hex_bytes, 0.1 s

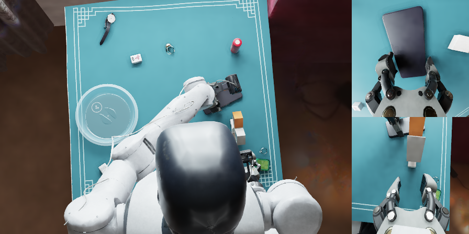R 235 1614 102, -13 63 76, 98 -5 21, 54. L 149 1665 320, 32 94 12, 31 1 -95, 78. Camera 1677, 0 99 15, 100 0 0

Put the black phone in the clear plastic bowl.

8038018058008008008C78067F9800800800800B1E
